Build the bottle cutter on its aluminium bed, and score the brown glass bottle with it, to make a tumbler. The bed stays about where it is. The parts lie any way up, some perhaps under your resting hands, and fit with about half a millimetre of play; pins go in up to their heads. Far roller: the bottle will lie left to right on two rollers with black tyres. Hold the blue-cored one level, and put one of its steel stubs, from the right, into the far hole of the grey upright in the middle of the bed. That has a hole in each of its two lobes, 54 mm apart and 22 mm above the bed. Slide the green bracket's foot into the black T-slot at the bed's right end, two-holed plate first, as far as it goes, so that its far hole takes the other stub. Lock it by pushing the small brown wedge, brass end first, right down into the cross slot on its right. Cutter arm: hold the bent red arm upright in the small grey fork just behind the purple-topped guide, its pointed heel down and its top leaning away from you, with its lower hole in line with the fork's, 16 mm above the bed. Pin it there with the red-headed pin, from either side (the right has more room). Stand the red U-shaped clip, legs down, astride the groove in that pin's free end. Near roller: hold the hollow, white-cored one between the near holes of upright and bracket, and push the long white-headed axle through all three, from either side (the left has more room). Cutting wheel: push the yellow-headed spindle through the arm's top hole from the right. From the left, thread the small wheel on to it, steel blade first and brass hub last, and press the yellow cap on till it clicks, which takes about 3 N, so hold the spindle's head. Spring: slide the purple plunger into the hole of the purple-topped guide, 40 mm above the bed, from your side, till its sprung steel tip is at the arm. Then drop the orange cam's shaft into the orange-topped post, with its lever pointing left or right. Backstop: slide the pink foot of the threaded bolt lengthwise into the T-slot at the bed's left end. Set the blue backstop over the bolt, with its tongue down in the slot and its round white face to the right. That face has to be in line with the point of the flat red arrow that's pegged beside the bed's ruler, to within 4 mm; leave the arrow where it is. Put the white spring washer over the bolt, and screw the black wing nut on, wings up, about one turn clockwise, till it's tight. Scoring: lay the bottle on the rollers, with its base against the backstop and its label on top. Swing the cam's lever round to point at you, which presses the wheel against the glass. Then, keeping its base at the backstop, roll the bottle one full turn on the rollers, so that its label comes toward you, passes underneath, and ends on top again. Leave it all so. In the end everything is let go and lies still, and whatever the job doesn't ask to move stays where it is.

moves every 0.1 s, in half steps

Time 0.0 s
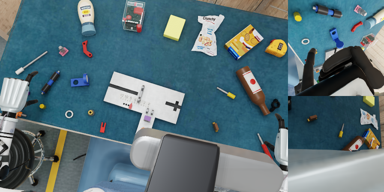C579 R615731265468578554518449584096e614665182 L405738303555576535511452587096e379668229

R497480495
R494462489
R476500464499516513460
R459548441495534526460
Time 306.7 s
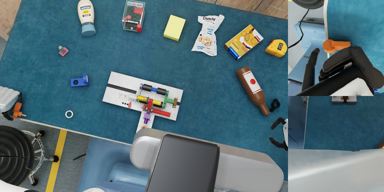C579 R615732262445582515526500597027e610637180 L373772288525592471519525595081e383659241

L500512498
L500512500
L498514500
L500512498
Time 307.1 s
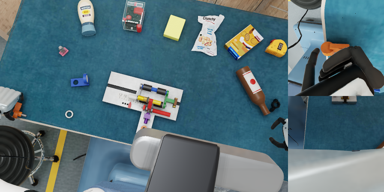C579 R615732262445582515526500597027e610637180 L373774289525592471519525595081e383661241

L499506496
hold
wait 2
L498504500
L500506500
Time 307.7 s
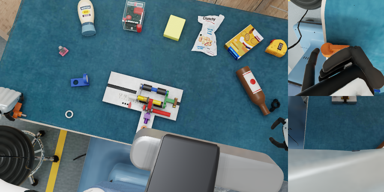C579 R615732262445582515526500597027e610637180 L373775288525592471519524595081e383662241

L500500500
hold
hold
hold
L500498500500500500460
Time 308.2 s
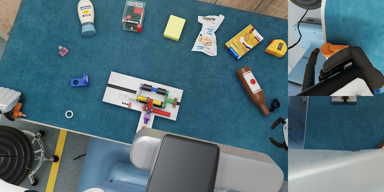C579 R615732262445582515526500597027e610637180 L373775288525592471519524595073e383662241

L500500500500500500460
L500500500500500500460
L500500500500500500460
L500498500500500500460
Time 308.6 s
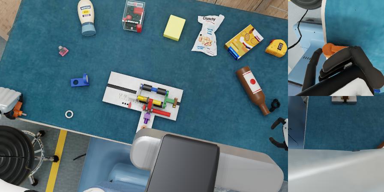C579 R615732262445582515526500597027e610637180 L373775288526592471519525595066e383661241

L500500500500500500460
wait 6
L502470500
L502440500
L515410501509510504490
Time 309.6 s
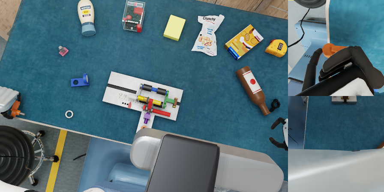C579 R615732262445582515526500597027e610637180 L374767288524593472520524595066e383655241

L532398495516518507490
L571422489521524504490
L597452483524528505490
L618480479524530505490
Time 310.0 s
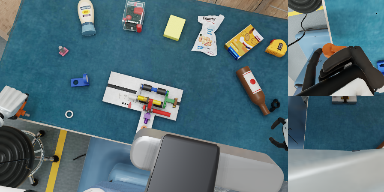C579 R615732262445582515526500597027e610637180 L388754286512598482538512592066e382645237

L617490481528530506490
L620496478530534506490
L620498478530536506490
L621498480532540505490
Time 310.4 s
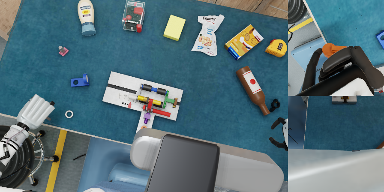C579 R615732262445582515526500597027e610637180 L411753282502600502561497579066e380655234

L621498480534542507490
L620498476535542509490
L618500477533544509490
L618500477533544509490
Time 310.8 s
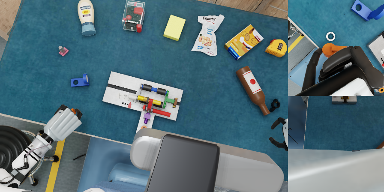C579 R615732262445582515526500597027e610637180 L435753278498596527583486554066e380669234

L618498479535544511490
L620498478535544511490
L618500477533546511490
L618500477531544512490
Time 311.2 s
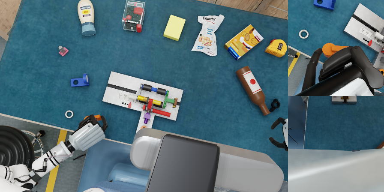C579 R615732262445582515526500597027e610637180 L459753274501586551597486521066e385681238

L618500479531542512490
L618500479529540510490
L618500479528538508490
L616498479526534509490
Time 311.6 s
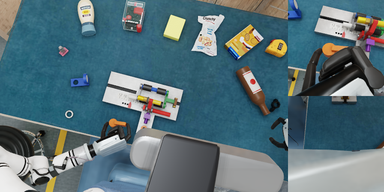C579 R615732262445582515526500597027e610637180 L482753270511573567599493492066e394689245

L616498479524532509490
L610500480518526506490
L604502482515522505490
L571514487509512502490
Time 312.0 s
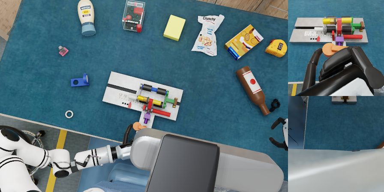C579 R615732262445582515526500597027e610637180 L503753266520565573597500474066e404695251

L540526494502506500490
L514524499
L506510499
L502506498
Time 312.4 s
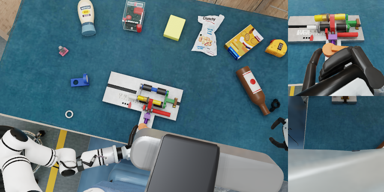C579 R615732262445582515526500597027e610637180 L506757266521565573596500473066e408699251

L502506500
hold
hold
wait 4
L500502498506492499490
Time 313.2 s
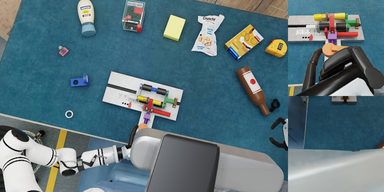C579 R615732262445582515526500597027e610637180 L507758266521563575596500473066e408700250

L500504498512484497490
L500510498506486499490
L498510502500494500490
L499510504
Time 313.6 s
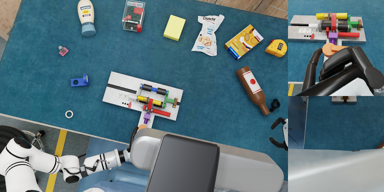C579 R615732262445582515526500597027e610637180 L507759266516560578598500479066e409704245

L499510504
L500510500
L500510500
L500512500
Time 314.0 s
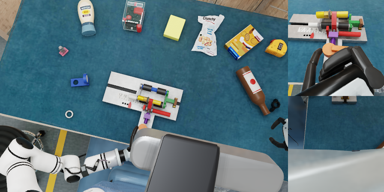C579 R615732262445582515526500597027e610637180 L507761266516560578598500480066e410705245

L500514500
L498512498
L498510498
L500512500
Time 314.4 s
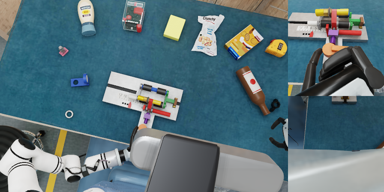C579 R615732262445582515526500597027e610637180 L507763266516560578598500480066e411706244

L500514500
L500508498
hold
hold
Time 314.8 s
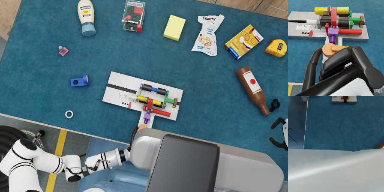C579 R615732262445582515526500597027e610637180 L507764266516560578598500480066e412707244

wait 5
L500500500
hold
hold
hold
L500500500500500500518
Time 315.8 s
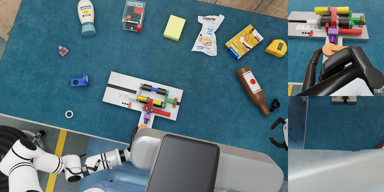C579 R615732262445582515526500597027e610637180 L507764266516560578598500480066e412707244

L500500500500500500518
L500500500500500500515
L500498502502500498506
L501496504502500498505
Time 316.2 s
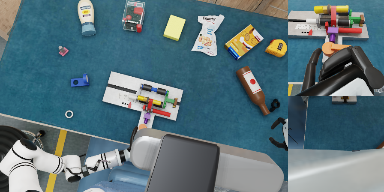C579 R615732262445582515526500597027e610637180 L507765266516560578598500479072e412707244

L500496502502500500505
L500496502500498500505
L499498504
L497498507
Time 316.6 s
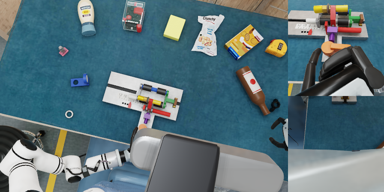C579 R615732262445582515526500597027e610637180 L507765265516561578598500479073e412707244

L497496507
L499498506
L499498506
L499498506
L499496506
L499496506
L499496504
L499498504
L499498504
L499498504
L499498504
L499496504
L499498504
L499498504
L499498504
L501498504
L501498504
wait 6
L500470500
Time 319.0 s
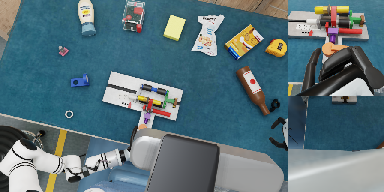C579 R615732262445582515526500597027e610637180 L507763266516560578598500480073e411706244

L498440500
L486416513494492493460
L473408524487484486460
L445434551482474481473
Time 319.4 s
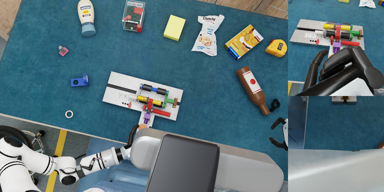C579 R615732262445582515526500597028e610637180 L503748270514564576599492488034e403700245

L425464571479470478495
L413488582478464476500
L414494584478462474500
L413500582476460473500
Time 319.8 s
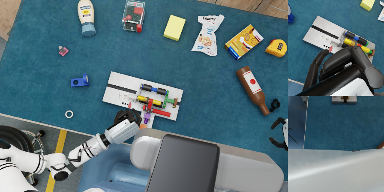C579 R615732262445582515526500597028e610637180 L487745285510575566595474515030e397696243

L412498584475456471500
L411498583472454467500
L411498583470452467500
L411500583469452468500
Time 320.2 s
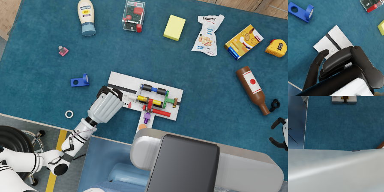C579 R615732262445582515526500597028e610637180 L470745302510585551576460551030e394695240

L415500580468450464500
L413500580468450464500
L415500580468452464500
L415498580468452466500
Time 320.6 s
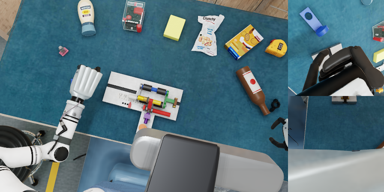C579 R615732262445582515526500597028e610637180 L452745318518592535542461582030e392692240

L419498579468454464500
L421498578470456464500
L417498581470456467500
L417498581471460469500
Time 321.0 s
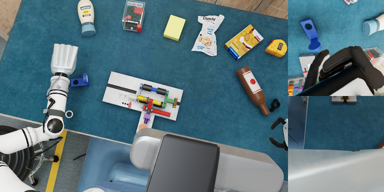C579 R615732262445582515526500597028e610637180 L435746334532592522504475597030e392685246

L419498581473462471500
L419510581476464474500
L423520580478468474500
L446550555483474477500
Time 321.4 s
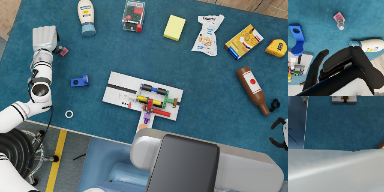C579 R615732262445582515526500597028e610637180 L419749350544588517477493597030e395679254

L466572534486478483500
L494578511490490490500
L501560504
L502534500
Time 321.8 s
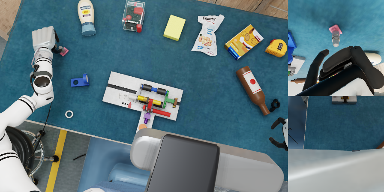C579 R615732262445582515526500597028e610637180 L417762353548586516470500595030e401684257

L500512498
hold
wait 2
L500510500
L500518502
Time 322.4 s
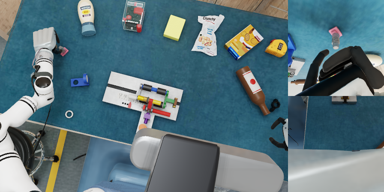C579 R615732262445582515526500597028e610637180 L416764353548586516470499595030e402686257

L502522500
L502512500
L502512500
L500514500
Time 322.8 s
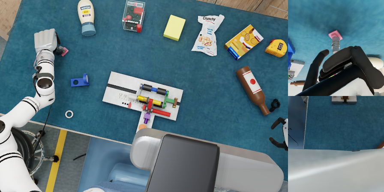C579 R615732262445582515526500597028e610637180 L416767353548587515470500595030e404688256

L502516500
L502514502
L502508502
L502502502500500500472
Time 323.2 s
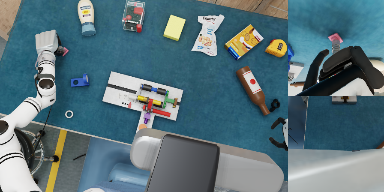C579 R615732262445582515526500597028e610637180 L416769353548587515470500595022e405689257

L502500502500500500472
L502500500500500500489
L500500500500500500489
L500500500500500500489
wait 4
Le504478518
Le511454534
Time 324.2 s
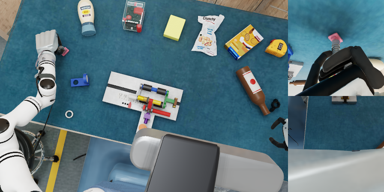C579 R615732262445582515526500597028e610637180 L417769353549585516469500595015e406687259

Le522446544
L496502499e532448542
L495502497e537456537
L495502497
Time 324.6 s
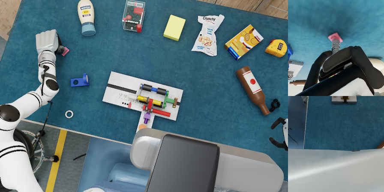C579 R615732262445582515526500597028e610637180 L417769353549586516469500595015e411678266

L495502497
hold
hold
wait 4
L502474500
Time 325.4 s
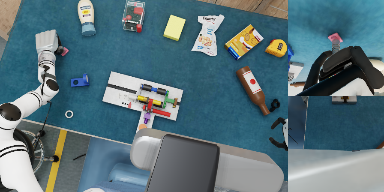C579 R615732262445582515526500597028e610637180 L417769353548587516470499595015e412677267

L503446497
L506408499506506501490
L511392494512514499490
L516386490516522501490
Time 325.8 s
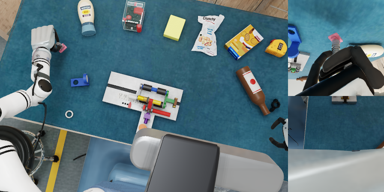C579 R615732262445582515526500597028e610637180 L419751351549586515477496597015e404662265

L517386486517526502490
L523386483519530502490
L524388480523532501490
L536402468523536501490
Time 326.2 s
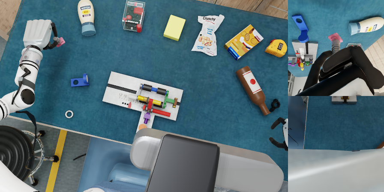C579 R615732262445582515526500597028e610637180 L424730347553583516498483598015e395650257

L550414455523538501490
L567442441525540503490
L576464435527540502490
L583498429509538504490
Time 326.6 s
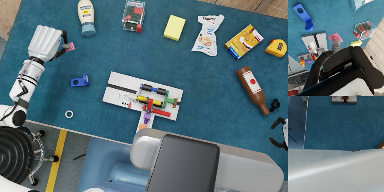C579 R615732262445582515526500597028e610637180 L438720334556582513524469592015e388648249

L581516431493538508490
L569548440484538512490
L559570450481538514490
L541594464481534514490
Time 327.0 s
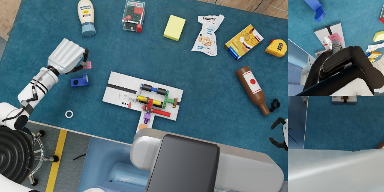C579 R615732262445582515526500597028e610637180 L451731323551585489549482585015e390649251

L530602477483534514490
L521610481485532514490
L519610484489530515490
L519604484490524512490
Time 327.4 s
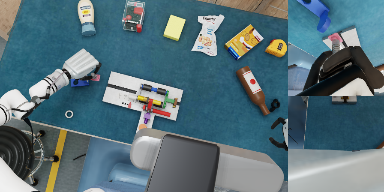C579 R615732262445582515526500597028e610637180 L456753318540586469566496575015e395660258

L519594486494520510490
L515572493497512505490
L514556497500506502490
L514526499
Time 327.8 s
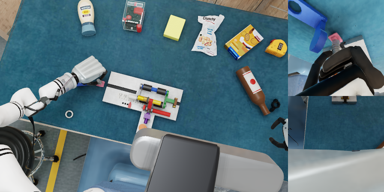C579 R615732262445582515526500597028e610637180 L458767316535587465571500570015e401670262

L520508496
L513498501
L506498501
L502498502
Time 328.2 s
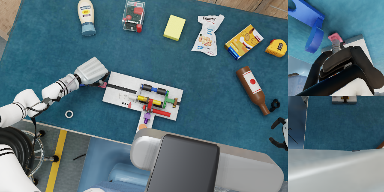C579 R615732262445582515526500597028e610637180 L460767316535587465571500570015e402671262

L502496502
L503496503
L501498504
L501498504
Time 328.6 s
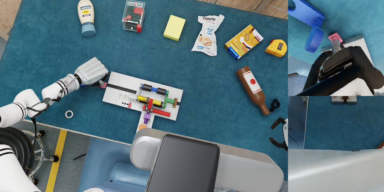C579 R615732262445582515526500597028e610637180 L460767316535587465571500570015e402671262

L501498504
L502498502
L502498502
L502498502
L503496503
L501498504
L500498502
hold
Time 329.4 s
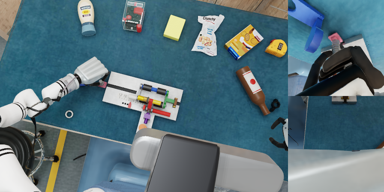C579 R615732262445582515526500597028e610637180 L460767316535587465571500570015e402671262

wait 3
L500498502500502498490
L500496500501502496490
L500498500
L503502497
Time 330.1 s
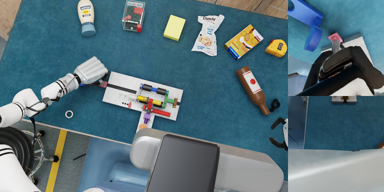C579 R615732262445582515526500597028e610637180 L460766316537586465572498570015e402671262

L506502499
L508502498
L508500498
L508500498
